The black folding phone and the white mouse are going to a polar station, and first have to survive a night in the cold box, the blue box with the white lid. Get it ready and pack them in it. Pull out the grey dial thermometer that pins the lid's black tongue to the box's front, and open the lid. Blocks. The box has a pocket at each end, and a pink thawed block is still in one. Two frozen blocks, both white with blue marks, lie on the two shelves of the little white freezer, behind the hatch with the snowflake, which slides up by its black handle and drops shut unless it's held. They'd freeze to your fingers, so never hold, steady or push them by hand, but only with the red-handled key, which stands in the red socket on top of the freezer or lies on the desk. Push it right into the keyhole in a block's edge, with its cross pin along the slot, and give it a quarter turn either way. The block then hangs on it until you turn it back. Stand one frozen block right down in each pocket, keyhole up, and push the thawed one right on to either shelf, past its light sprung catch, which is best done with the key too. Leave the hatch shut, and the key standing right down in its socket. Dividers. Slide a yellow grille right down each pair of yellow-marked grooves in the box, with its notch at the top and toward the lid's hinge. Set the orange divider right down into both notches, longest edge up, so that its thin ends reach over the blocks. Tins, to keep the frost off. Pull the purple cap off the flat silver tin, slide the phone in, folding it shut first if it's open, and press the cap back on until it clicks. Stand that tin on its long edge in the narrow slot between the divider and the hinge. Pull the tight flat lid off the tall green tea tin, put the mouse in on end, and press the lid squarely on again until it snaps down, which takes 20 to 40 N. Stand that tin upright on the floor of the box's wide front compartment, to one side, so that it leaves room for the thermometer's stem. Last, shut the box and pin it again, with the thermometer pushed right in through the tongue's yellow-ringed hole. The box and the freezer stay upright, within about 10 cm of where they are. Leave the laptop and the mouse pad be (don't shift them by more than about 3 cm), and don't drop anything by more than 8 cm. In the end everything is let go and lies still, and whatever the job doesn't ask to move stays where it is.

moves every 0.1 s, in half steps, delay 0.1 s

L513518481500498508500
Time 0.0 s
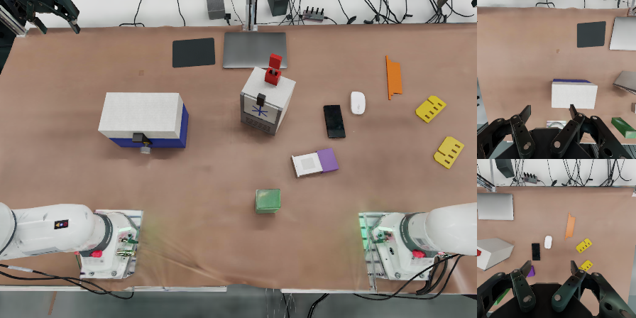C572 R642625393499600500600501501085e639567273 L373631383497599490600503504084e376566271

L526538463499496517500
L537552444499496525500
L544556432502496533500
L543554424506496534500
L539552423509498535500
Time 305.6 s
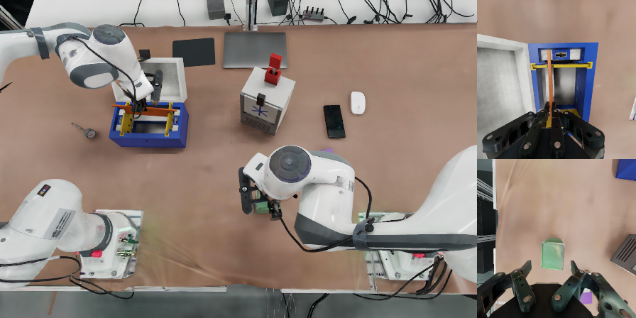C572 R519690278501600501490499599085e621565254 L402704366485599500497500400006e329592292

L511508496
L509506495
L507504496499500498493
L501508497500498492493
L499510496500498485493
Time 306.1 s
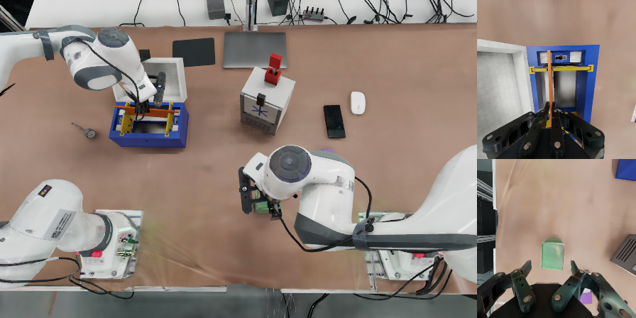C572 R519690278501600501490499599085e621565254 L404706366485599500497500400006e329593294

L495516497500500479493
L492518496501500475493
L491522497501502477493
L491524497501502483493
L493522498500502487493
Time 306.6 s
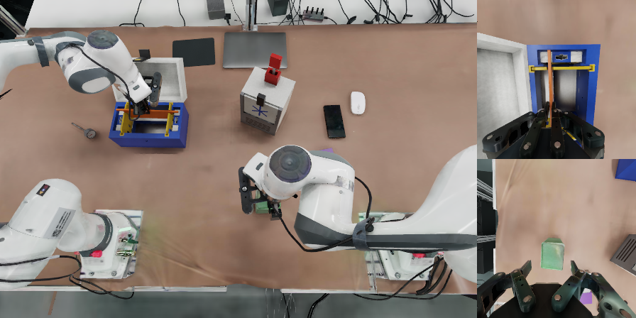C572 R519690278501600501490499599085e621565254 L403709366494600499499499400006e325596292

L493512498502502493493
L495510497
L495510497
L495512497
L495512497
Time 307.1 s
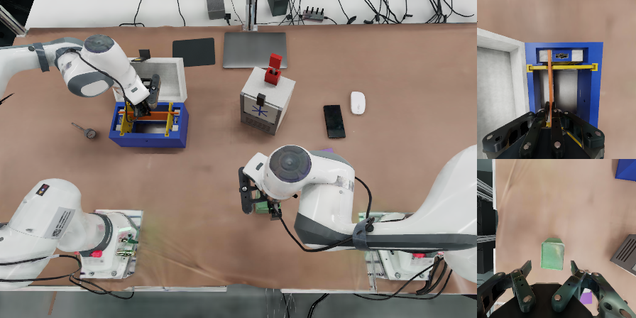C572 R519690278501600501490499599085e621565254 L402712366498600499498499400006e322600292

L495508497
L497504497
L497504497
L497504497
L497504497
L497504497
L497504497
L497504497
L497504497
L497504497
L497504497
L497504497
L497504497
L497504497500502500514
L497504497500502500512
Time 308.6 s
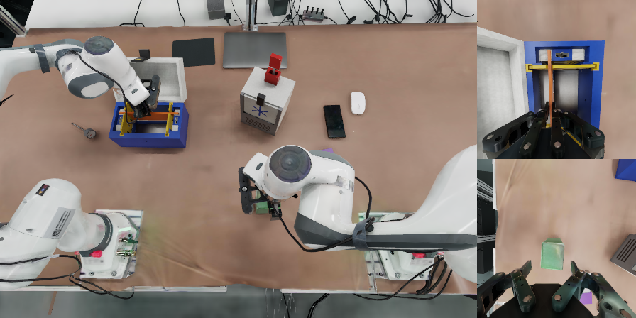C572 R519690278501600501490499599085e621565254 L402713366498600500498499400006e322600292

L497504497500502500512
L496502495
L498500494
L498498494
L499498496
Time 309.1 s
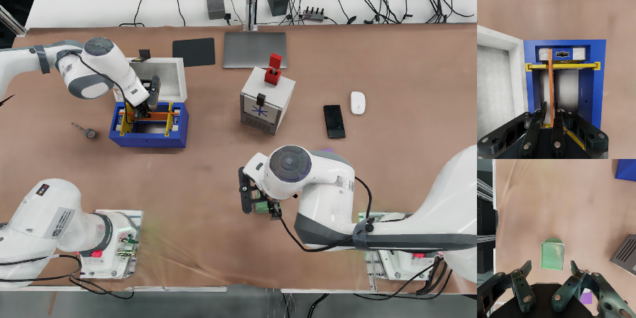C572 R519690278501600501490499599085e621565254 L402714366499600500498500400018e321600292

L497498499
L497496499
L497496499
L497496499
L497496499
L497496499
L497496499
L497496499
L497498499
L496498499
L496498499
L496498499
hold
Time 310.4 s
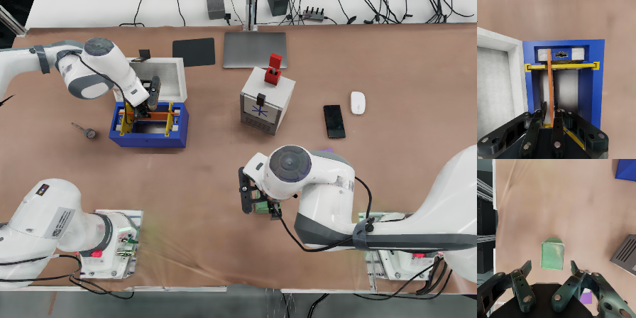C572 R519690278501600501490499599085e621565254 L402714366499600500497500400018e321600292

hold
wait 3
R499518498500504500500
R499532498501508502500
R502540499501510502500
R504542499500512500500
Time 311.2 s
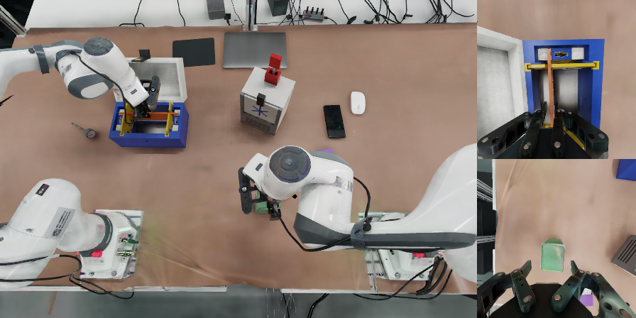C572 R519692278500600500490500599085e620566254 L402714366499600500497500400018e321600292

R504536501502512499500
R503528501502510499500
R503522503504508499500
R504516505504506499500
R504516505506506498500
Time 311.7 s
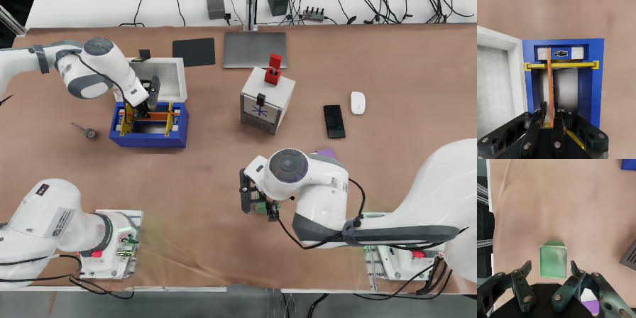C572 R519698277499600498494502600085e617567257 L402714365498600500497500400018e322599292

R504518505506506498500
R504518507506504498500
R504514507506504498500
R504508507506504498500
R504504507508504500500
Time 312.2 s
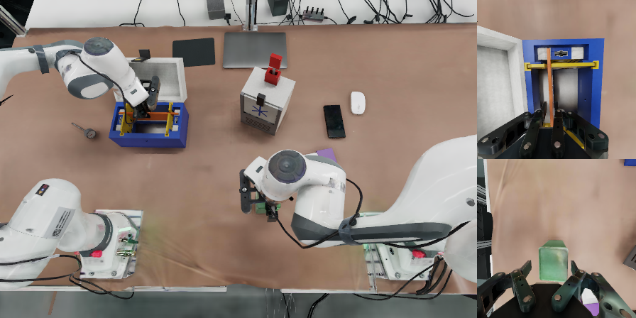C572 R519701277499600497495503600085e615567259 L402714365498600500497500400018e322599292

R504502507508502500500
R506502506508502500500
R506502505
R505500503
hold
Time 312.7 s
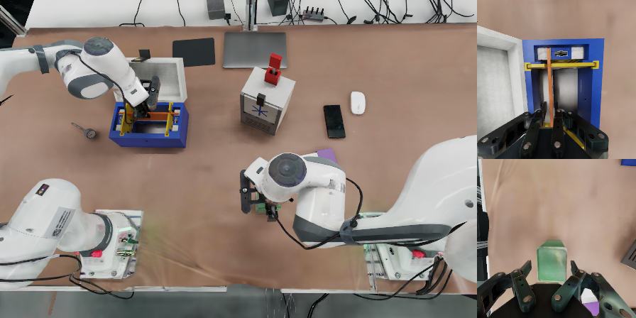C572 R519702278500600500496500600085e615567259 L402714365498600500497500400018e322599292

hold
hold
hold
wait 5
R502496499500500500460
R502496499500500500460
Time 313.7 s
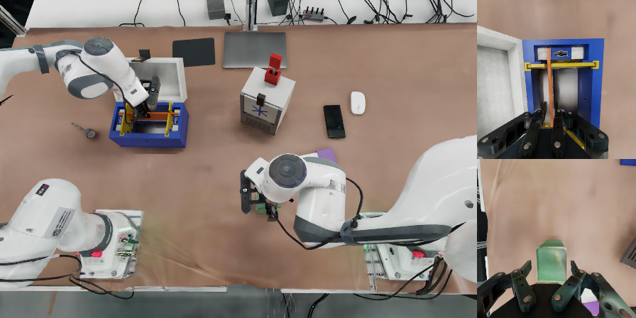C572 R519702278500600500496500600084e615567259 L402714365498600500497500400018e322599292

R502496499500500500460
R502496499500500500460
R502498499500500500460
R500498500500500500460
R500498500500500500460
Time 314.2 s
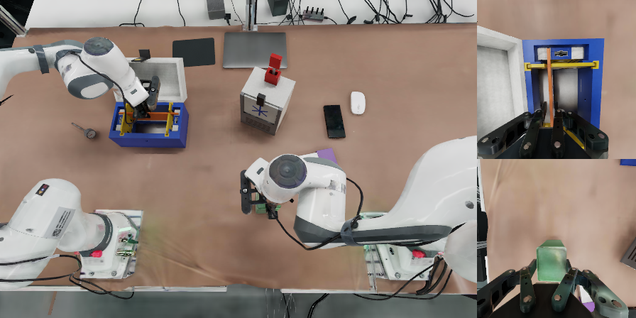C572 R519702278500600501496499600065e615567258 L402714365498600500497500400018e322599292

R500498500
R500498500
R501498502
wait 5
R501468502 L502482499500500500540
R501438502 L502464499500500500540
R484422517502506506490 L500454500500500500540
R464418534504510511490 L493450504502500499540
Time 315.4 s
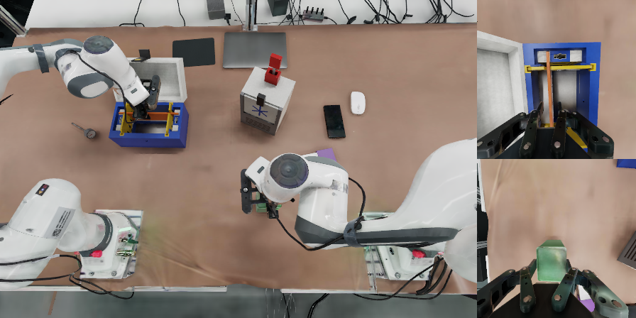C572 R519698279499600502497498600065e617566257 L403711365499600499497499400039e322599292

R454430541503512516490 L487454506503498501539
R445450553503516516490 L497444503501502496526
R437466559502520518490 L508432500498506492513
R427474569503520522490 L518420498496510489500
R422480574505520524490 L532422494496514480500
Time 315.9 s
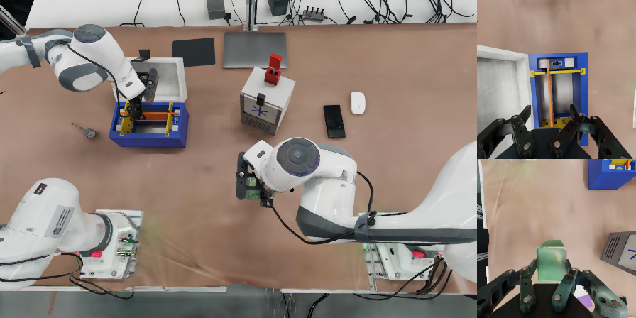C572 R512685287489599507506493600065e622565254 L405701364502600498495498400084e321597288

R417484578505520524490 L544426493494516475500
R415490577505520524490 L553432488492518469500e467536495
R409494578503518524490 L559436482491518465500
R407496579503518524490 L561436479491518465500
R406496581501518525490 L561436475491518463500
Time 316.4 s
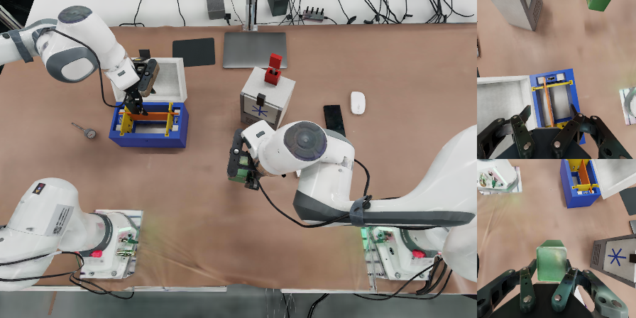C572 R501678300475595516520489597065e620566257 L415689361514599493482496402084e319598286

R406496581501518525490 L559436473491518463500
R406496581501518525490 L556436472490518461500
R406496581501518525490 L554436473490518461500
R404496582500516527490 L554434473490518461500
R404496582500516527490 L557432474491518463500
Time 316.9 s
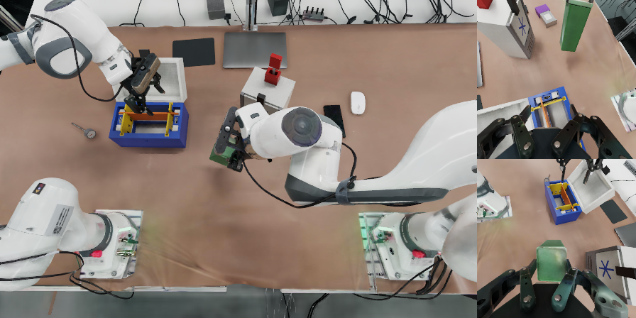C572 R490674312463590522533490594065e616568263 L426680355530594486470495405084e315604287

R404496582500516527490 L557430474491518463500
R404498582498516528490 L564428476489518464500
R401498581498514528490 L570428476489518464500
R405500578498514528490 L569432479489518466500
R422508560498510521490 L552446486491514471500
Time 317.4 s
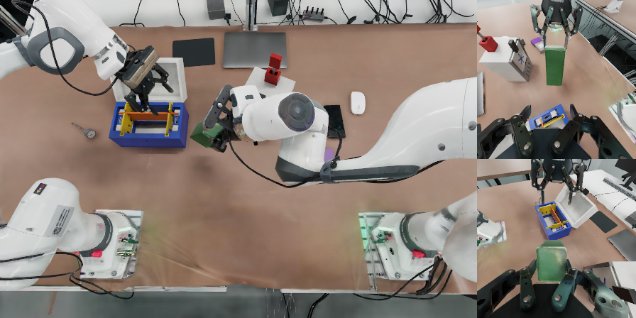C572 R477668327450581529545496589065e609571270 L438667347547585476457498410084e312612290

R441516539500506513490 L543476489493508479500
R458522521500502506490 L533500492496504487500
R466520513 L529514493496502489500
R472518511 L530522495497500490500
R474520512 L530522497497498490500
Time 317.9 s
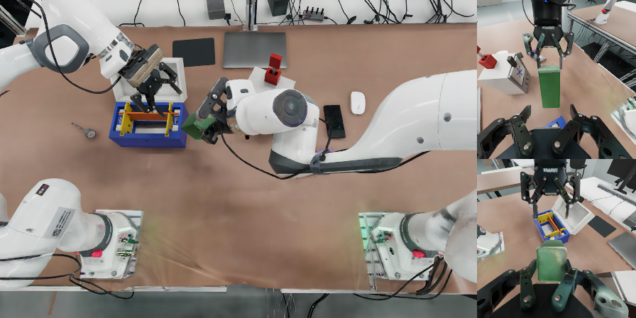C572 R472667331446578531549499587065e605574273 L445665344552580470452498413084e313617295

R477520513 L527520498500498492500
R479522513 L523518499500498492500
R482518510 L521516502501498491500
R487512506 L520516502502496493500
R494504502 L521516502502496493500
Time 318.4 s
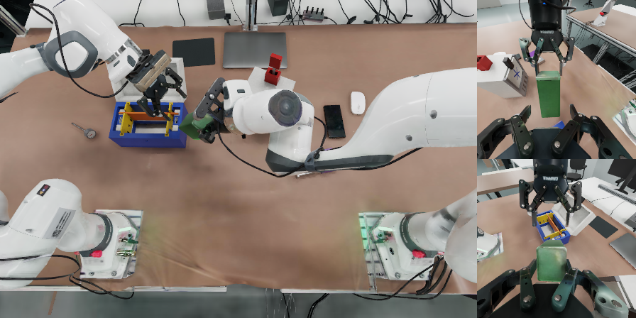C572 R469669333445578531548499587065e603575275 L448667342552579468451497413084e314617297

L518514505502496493500
R503494497 L513512509502496493500
R505494496 L510508512503496495500
R508496498 L508506512505496494500
R508496498 L508506512505496494500
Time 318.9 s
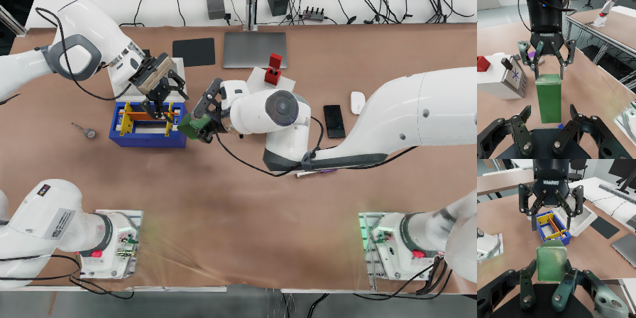C572 R468670333445577531548500588065e601576276 L450669341553578467450497413084e314618297

R508496500 L508506512505496494500
R508496500 L508504506501496496500
R508496500 L507502502
R508496500 L506500498
R508496498
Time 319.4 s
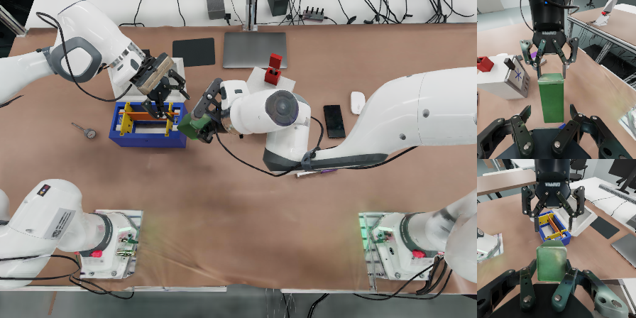C572 R468670333445577531548500588065e601576276 L450670342555578469451500413084e313620298

R508498498
R508500498
R508502498
R508504498
R506502498 L497500503
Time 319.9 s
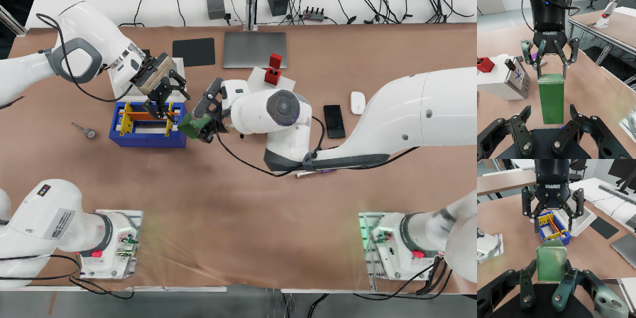C572 R468669333445577531548500588065e602576276 L451669342556577469452499412084e313622298

L497500503
L497500503
L497500503
L497500503
L506514498
L514526491502500499500
L523536487
L528544483
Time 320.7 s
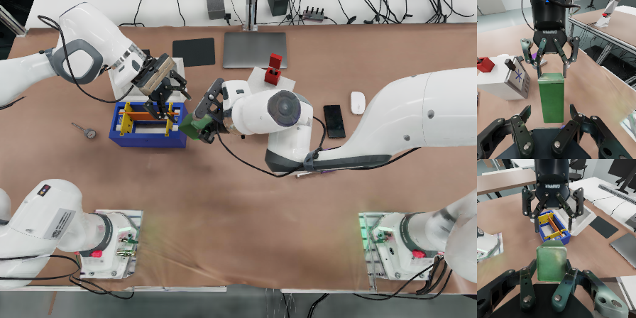C572 R469669333445578531548499588065e602576275 L452671342556577470452500412084e313622299

L528546481
L526544483
L517532488
L516528491
L512526492
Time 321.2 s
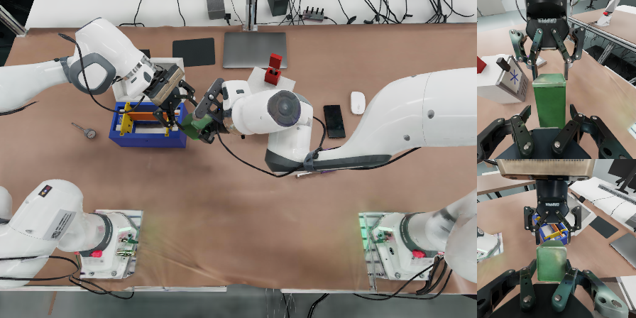C572 R469669333445578531548499588065e602576275 L457677339556577469452500412084e315623301

L512528492
L508524493
L509522495
L507522496
L509522495
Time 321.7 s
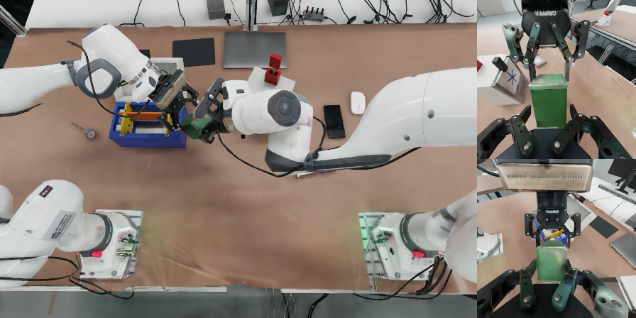C572 R469669333445578531548499588065e602576275 L459680338557577469452501412084e316624303

L508524493
L508524493
L505520496
L501516497
L498512501
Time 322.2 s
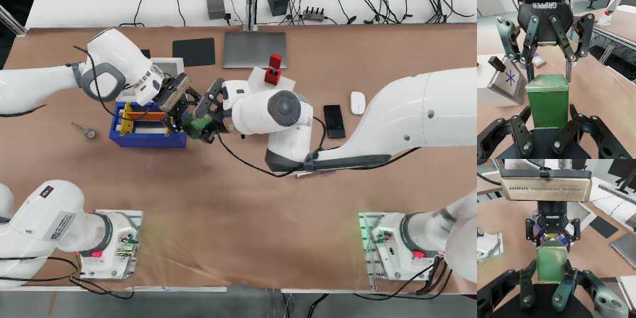C572 R469669333445578531548499588065e602576275 L461682337557576469452501412084e317624304

L498510501
L498510501
L498510501
L497510499
L497508499
L497504499
hold
